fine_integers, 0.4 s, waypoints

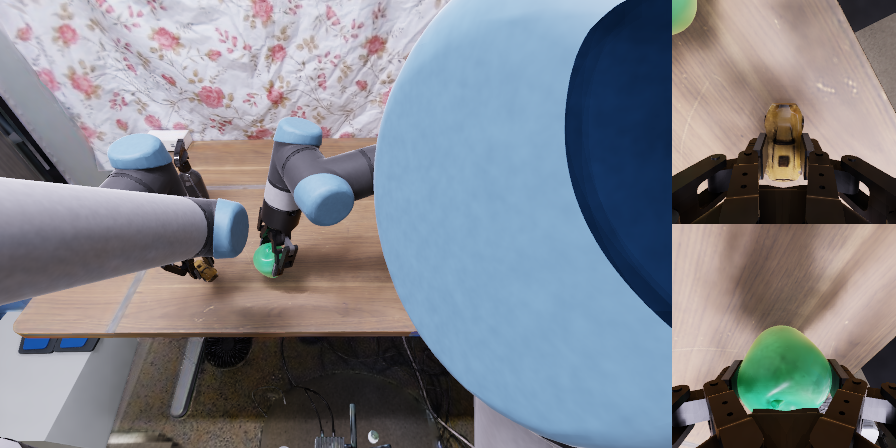R 425 178 81, -17 30 -94, -87 -50 0, 65. L 415 327 73, 1 0 -100, -83 56 0, 26. Camera 11 37 620, 69 0 -72, -2 -100 -1
42535,17842,8090,-25376,14756,4505,6478,41507,32727,7266,-14684,27723,-38,2596

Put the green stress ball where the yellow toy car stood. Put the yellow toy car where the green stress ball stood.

41658,17842,4728,-25378,14758,4503,2549,41520,32977,7084,-14709,27726,-15,40
